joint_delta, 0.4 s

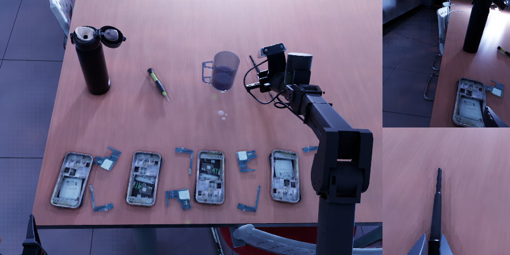R joints -6 144 113 -5 -15 -12, 664 -325 29, 77 19 -60, 24 -97 0, 10. L joints 1 1 1 -6 3 -4, 239 295 136, 99 -3 -13, -2 -100 8, 88. Camera 1 4 868, 51 -10 -86, -10 -99 6

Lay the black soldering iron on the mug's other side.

R499511494508505501490
